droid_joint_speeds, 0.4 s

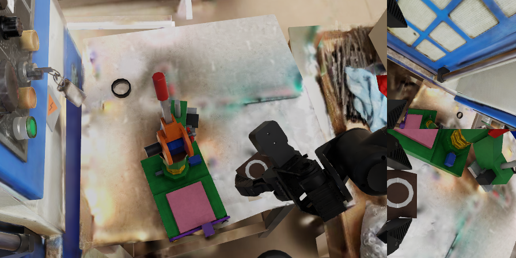R joints -3 -91 48 -153 -101 -1 -65, 286 -266 73, 49 -5 -87, -8 -100 1, 79. L joints 136 39 -172 -118 -164 69 48, 265 234 528, 54 -9 -84, -16 -99 0, 108. Camera 169 35 1039, 26 -26 -93, -71 -71 0

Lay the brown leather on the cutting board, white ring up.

[-0.23, 0.27, -0.18, 0.08, -0.11, 0.73, 0.14, 0.66, 0.00, 0.00, 0.00, 0.00, 0.00, 0.00, 0.00, 0.00]
